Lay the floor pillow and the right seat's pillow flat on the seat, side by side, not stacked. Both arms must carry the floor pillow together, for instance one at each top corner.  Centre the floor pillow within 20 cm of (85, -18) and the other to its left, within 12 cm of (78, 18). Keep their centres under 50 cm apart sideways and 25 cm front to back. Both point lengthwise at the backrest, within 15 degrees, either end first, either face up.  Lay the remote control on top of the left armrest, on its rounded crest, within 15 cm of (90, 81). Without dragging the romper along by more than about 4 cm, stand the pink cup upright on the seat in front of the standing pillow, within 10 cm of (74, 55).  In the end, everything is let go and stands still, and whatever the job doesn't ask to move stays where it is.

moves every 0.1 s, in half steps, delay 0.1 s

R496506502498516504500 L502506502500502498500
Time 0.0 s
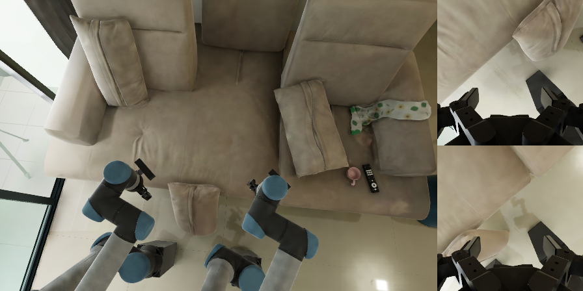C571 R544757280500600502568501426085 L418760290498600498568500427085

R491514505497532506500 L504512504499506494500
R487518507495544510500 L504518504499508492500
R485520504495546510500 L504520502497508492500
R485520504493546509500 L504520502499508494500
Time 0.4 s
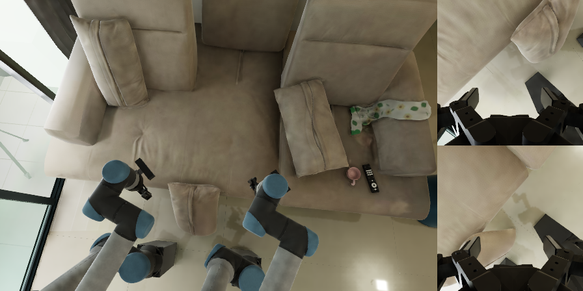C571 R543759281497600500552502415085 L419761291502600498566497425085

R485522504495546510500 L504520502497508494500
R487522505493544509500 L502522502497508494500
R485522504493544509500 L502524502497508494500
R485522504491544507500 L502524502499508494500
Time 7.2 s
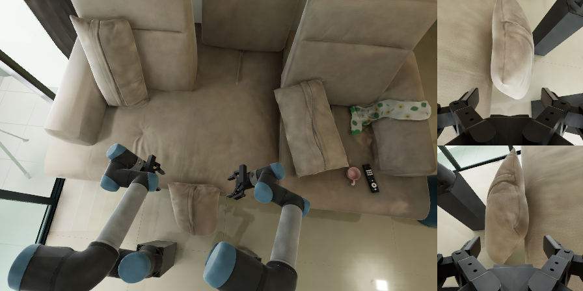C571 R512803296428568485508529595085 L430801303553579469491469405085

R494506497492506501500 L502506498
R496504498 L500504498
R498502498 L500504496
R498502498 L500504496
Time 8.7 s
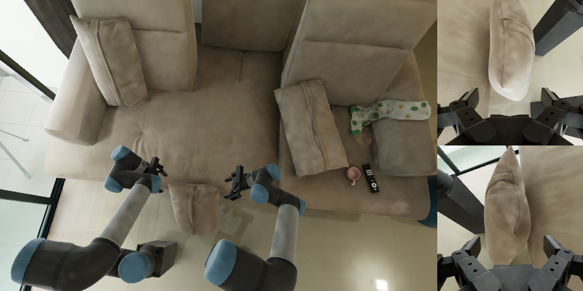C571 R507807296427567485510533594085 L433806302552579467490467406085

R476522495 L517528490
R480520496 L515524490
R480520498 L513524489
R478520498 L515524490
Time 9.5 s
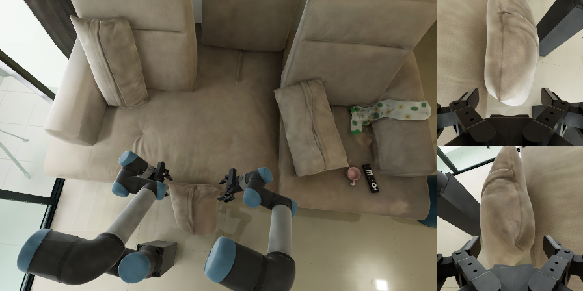C571 R499815294427567485510533594085 L439815298552579467490467406085

R476522495 L517528488
R480520496 L515524490
R484514496 L511518491
R486512498 L509516493
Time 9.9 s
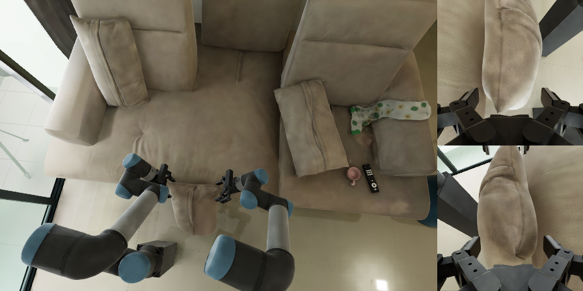C571 R496818293427567485510533594085 L441819297552579467490467406085

R490508499 L507512495
R494506499 L504508496
L502504498
L500504498
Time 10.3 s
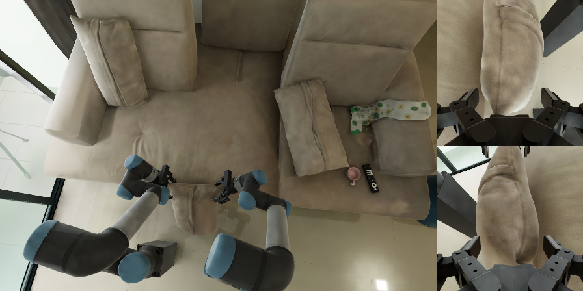C571 R494819293427567485510533594085 L442820296552579467490467406085

R498500502500500500460 L500502498500500498460
R498500502500500500460 L500502498500500498460
R500500500500500500460 L500502498500500500460
R502500500502500500460 L500502500500500500460
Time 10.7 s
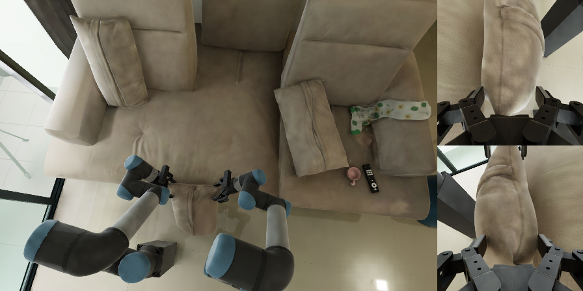C571 R494820293427567485510533594064 L442820296553578467490468406064

R500500500502500500460 L500500500500500500460
R500498502500500500460 L500500500500500500460
R500498502500500500460 L500500500500500500460
hold
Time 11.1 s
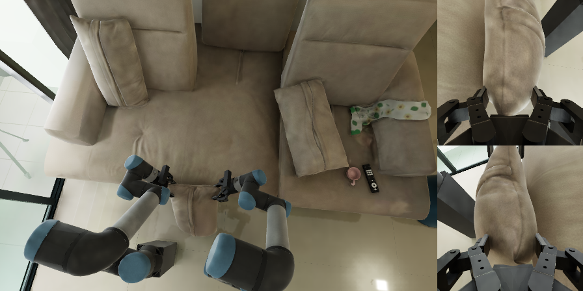C571 R494820293427567485510533594058 L443821296553578467490467406056

hold
hold
hold
R500486500 L500488500
R502474498 L502476498
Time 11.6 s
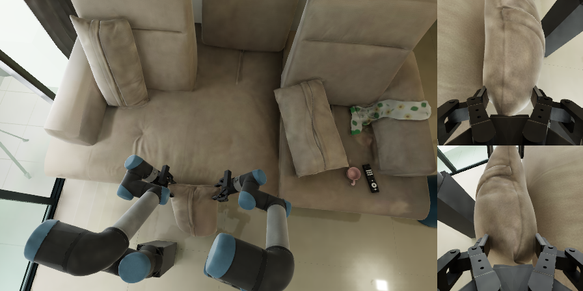C571 R494820293427567485510532594058 L443821296553578467490467406056

R502466500 L502466498
R504468500 L504466500
R504466502 L504466502
R506464501502500500490 L506464503504500498490
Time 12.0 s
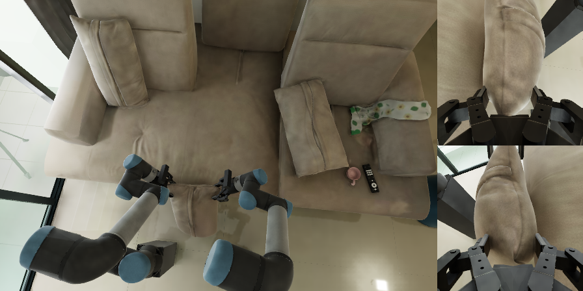C571 R494815292427567485510533594058 L443816295553578467490467406056

R506464501 L506462503
R506468501 L506464501
R504468500 L506464501
R506466501502500500490 L506462503
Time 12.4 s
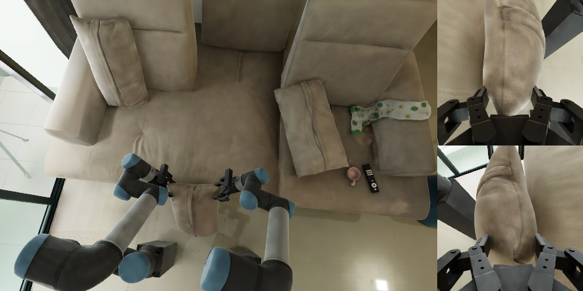C571 R495808292427567485510532594057 L443810295553579468490468406056

R506462503 L508460503
R506466503 L506462503
R506466501 L506464501
R506466501502500498490 L506462501504500498490
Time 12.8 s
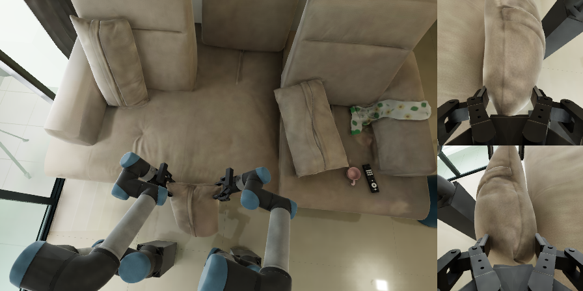C571 R496803292427567485510532594057 L444805295553579468490468406056

R506462501 L508460501
R506466503 L506462503
R506466501 L506464503
R504466500502500500490 L506462503
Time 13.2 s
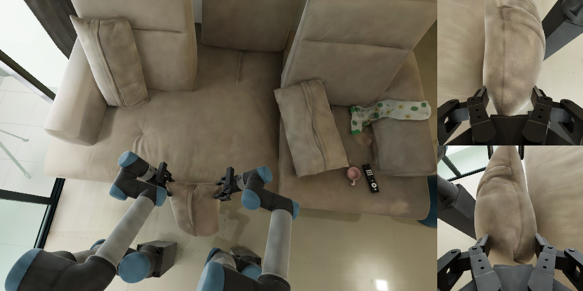C571 R496797292427567486510531595057 L444799295553579469490469405056

R506464501 L508460501
R506466501 L506462501
R506466501 L506462501
R504464500502500500490 L506462503504500498490
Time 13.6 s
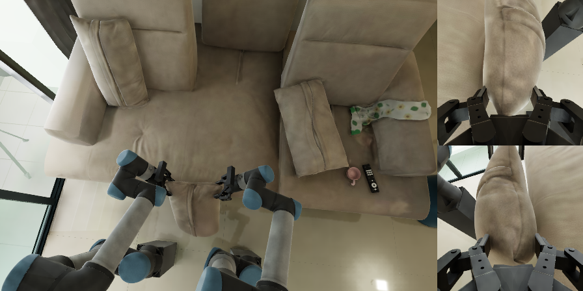C571 R497792292427567486510530595057 L445794294553579469490469405056

R506462501 L508460503
R504466500 L506462501
R504466500502500500490 L506462501
R504466500 L506462501
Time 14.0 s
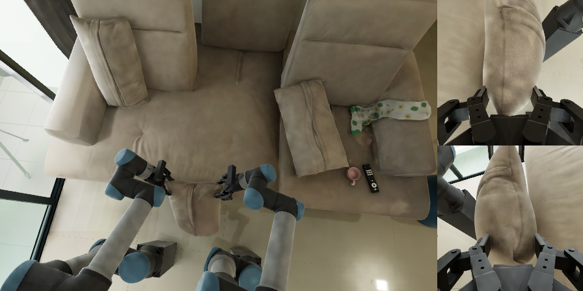C571 R497786292427567487510530595057 L445787294553579470490470405056

R506462501 L508460503
R504466500 L506462501
R504466500502500498490 L506462501
R504466498 L506460501504500498490
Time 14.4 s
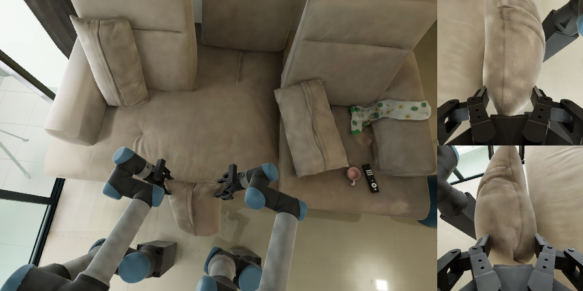C571 R498780292427567487510529595056 L446782294553579470490470405056

R506462499 L508458501
R504466498 L508462501
R504466500 L506462501
R504466500502500500490 L506460501
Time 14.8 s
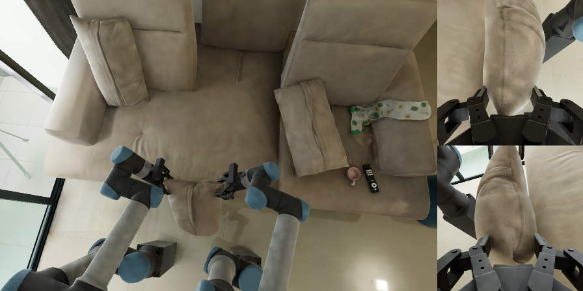C571 R499775291428568487510528595056 L447777294553580471490472405056

R504462498 L508458501
R504464498 L508462501
R504464500 L506462501
R504464500502500500490 L506460499504500498490
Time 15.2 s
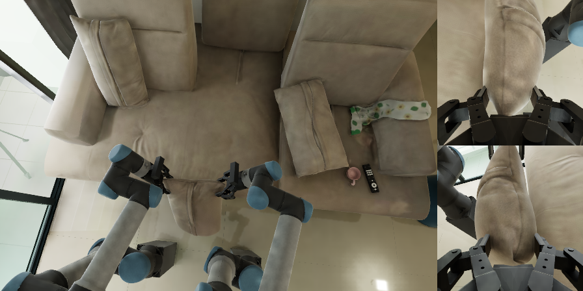C571 R499768291428568488510528596056 L447770294553580471490472405056

R504464498 L508458499
R504466498 L508462499
R504466498 L508462501
R504464500 L508460501
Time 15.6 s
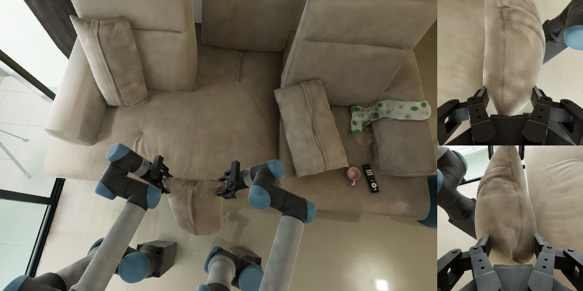C571 R500764291428568488510527596055 L448765294553580472490473404056

R504462500502500500490 L508458501
R504466498 L508460501
R504466498 L508460501
R504466498 L508460501
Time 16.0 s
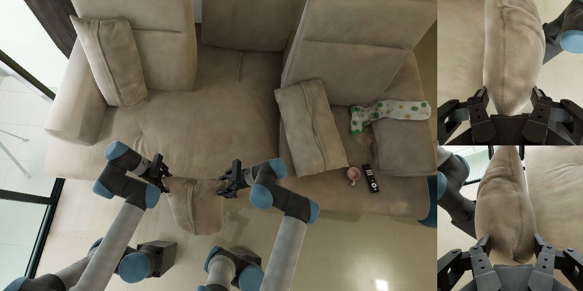C571 R501757291427568489510527596055 L449759294553580472490473404056

R506462501 L508458501
R506466501 L508462499
R506464501 L510462501
R506466501502500498490 L510462501
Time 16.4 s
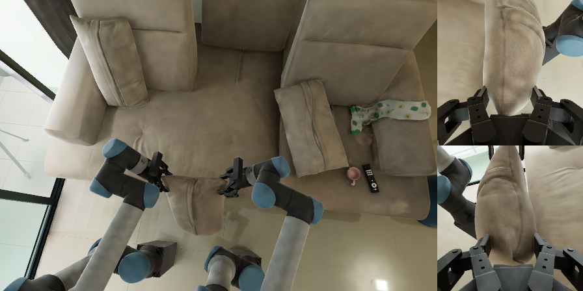C571 R501752291427568489510527596055 L449754294553580472490473404056

R506462501 L510458501504500498490
R504466498 L508460499
R504466498 L508460499
R506466501 L510460501
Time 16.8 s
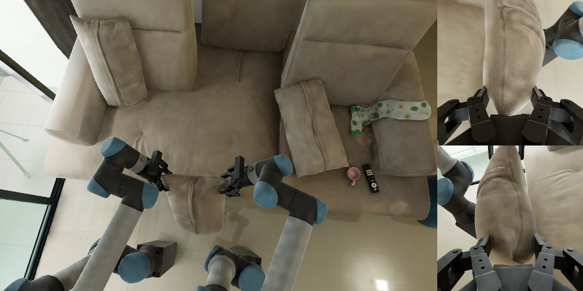C571 R502747292428568489510526596055 L450748294553580473491474404055

R506464501 L510460501
R506466501 L510462501
R506466501 L510462501
R506466501 L510460501
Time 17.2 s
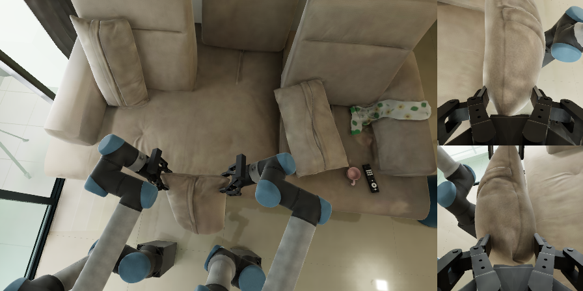C571 R504741292428569489510525596055 L451743294553581473491474404055

R506464501 L510460501
R506468501 L510464501
R506468501 L510464501
R506468501 L510462501
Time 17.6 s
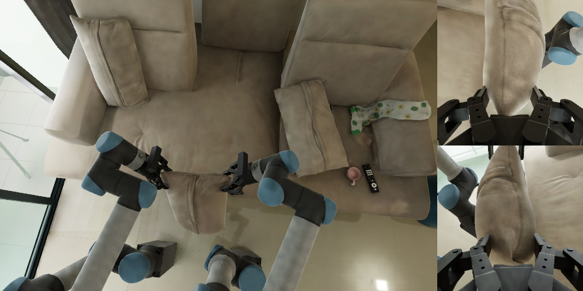C571 R505734292428569489510525596055 L452736295553581473491474404055

R506466501 L510460501
R506468501 L510464501
R506468501 L510464501
R506466501 L510464501
